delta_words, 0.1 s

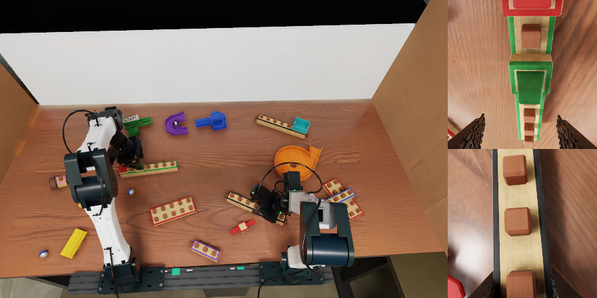R 122 945 379, -59 78 23, 42 5 91, 32. L -316 877 538, 27 96 0, -11 3 99, 54. Camera 964, 0 83 56, 100 0 0

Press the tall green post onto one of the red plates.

R right 0 tipaway 2 tipleft 1 close 32 L right 35 up 16 away 8 tipaway 1 ccw 2 tipleft 8 open 1
